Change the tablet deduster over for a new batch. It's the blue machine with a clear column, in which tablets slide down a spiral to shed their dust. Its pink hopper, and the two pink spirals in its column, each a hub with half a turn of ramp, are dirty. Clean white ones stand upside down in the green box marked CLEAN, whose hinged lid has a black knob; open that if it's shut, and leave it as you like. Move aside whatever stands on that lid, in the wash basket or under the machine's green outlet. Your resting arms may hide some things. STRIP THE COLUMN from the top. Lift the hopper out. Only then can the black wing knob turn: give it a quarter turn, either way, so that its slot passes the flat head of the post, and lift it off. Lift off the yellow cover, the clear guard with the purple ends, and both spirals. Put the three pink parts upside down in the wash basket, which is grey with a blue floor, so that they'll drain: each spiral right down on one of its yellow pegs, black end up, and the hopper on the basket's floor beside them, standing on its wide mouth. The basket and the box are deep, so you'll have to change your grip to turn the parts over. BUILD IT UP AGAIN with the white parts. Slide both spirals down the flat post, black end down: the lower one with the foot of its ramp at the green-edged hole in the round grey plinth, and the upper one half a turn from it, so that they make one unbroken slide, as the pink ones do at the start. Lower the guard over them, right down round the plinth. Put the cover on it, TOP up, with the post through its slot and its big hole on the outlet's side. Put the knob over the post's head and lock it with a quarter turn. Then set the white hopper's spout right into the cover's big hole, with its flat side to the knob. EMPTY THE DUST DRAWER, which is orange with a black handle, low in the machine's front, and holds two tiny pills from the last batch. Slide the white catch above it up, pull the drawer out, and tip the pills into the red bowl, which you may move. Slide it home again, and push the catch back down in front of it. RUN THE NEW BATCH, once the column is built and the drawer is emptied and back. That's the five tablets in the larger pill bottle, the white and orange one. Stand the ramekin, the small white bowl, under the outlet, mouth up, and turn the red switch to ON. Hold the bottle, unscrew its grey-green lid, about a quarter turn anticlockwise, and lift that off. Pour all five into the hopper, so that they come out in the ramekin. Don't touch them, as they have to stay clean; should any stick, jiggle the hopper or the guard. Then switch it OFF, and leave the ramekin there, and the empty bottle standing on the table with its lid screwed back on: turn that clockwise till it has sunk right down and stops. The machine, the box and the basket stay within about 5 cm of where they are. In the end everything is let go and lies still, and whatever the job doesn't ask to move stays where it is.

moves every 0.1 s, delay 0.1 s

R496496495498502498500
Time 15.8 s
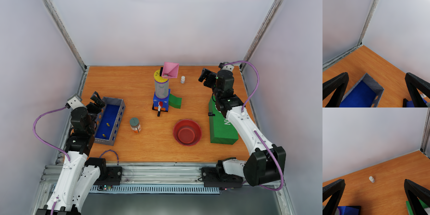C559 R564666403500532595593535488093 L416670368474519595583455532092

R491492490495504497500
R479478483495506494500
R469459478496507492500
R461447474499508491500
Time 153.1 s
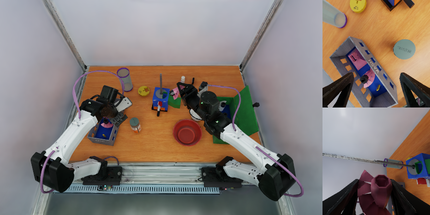C559 R521663377443512581520598499046 L451696362513589544561528426075

R486504465491477528500 L547458498536539506500
R489497478495484518500 L549456499538537505500
R493494488499490511500 L550454499540536504500
R495492495501494506500 L551452498542535503500
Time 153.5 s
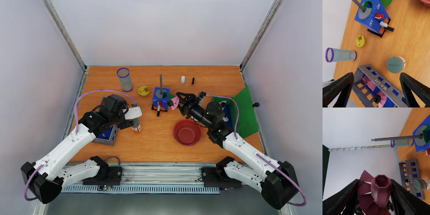C559 R518667367427504568496599490046 L466687358531574560527554420075

R497494498502496504500 L552449497544534501500
R498497499502497502500 L553445496546533499500
R499498500502497502500 L554442495548532497500
L555440493549530495500
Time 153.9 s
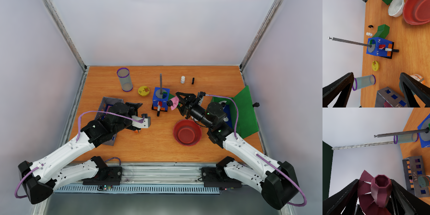C559 R518665366425501566492599490046 L482680356553552567500579439075

L555438491550528493500
R498502501 L548447490542524493500
R498503501 L541457491534520493500
R499503501 L526465493524513494500
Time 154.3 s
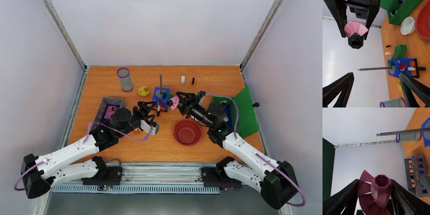C559 R518664366424498565491599492046 L497672354571527565489596473075

R500502500 L515470494516508494500
L507474494511505495500
L504479495508504496500
L503483496506503497500
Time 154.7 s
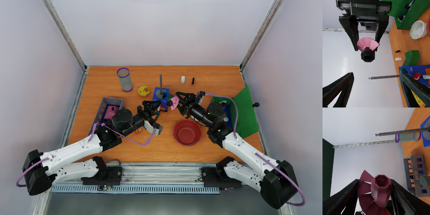C559 R518665366424499565491599491046 L501668353576517563490598486075

L502485496505503497500
L502487496504503497500
L501489497503502498500
L500492498
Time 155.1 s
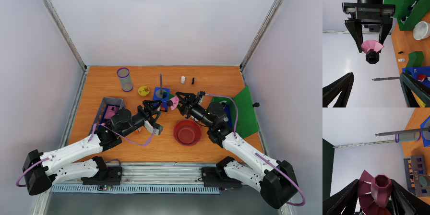C559 R518665366424499565491599491046 L502666353577514562491599489075

L499493498
L499495499
L499496500
L500498501
